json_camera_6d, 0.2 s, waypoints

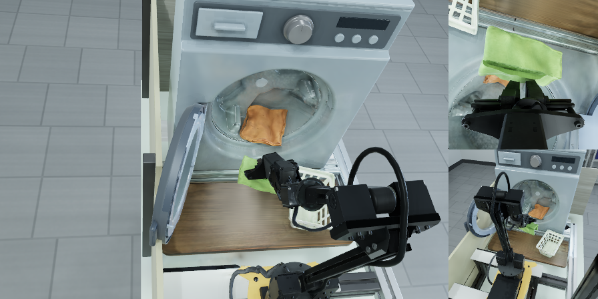R 81 27 830, -20 -28 94, -96 22 -14, 11. Camera 813, 16 -61 -78
{"arm": {"position": [0.081, 0.027, 0.830], "rotation": [0.170, 0.932, 0.320, -0.964, 0.224, -0.140], "gripper": 0.011}}

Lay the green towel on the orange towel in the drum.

{"arm": {"position": [0.094, 0.006, 0.836], "rotation": [0.142, 0.929, 0.342, -0.977, 0.187, -0.101], "gripper": 0.000}}
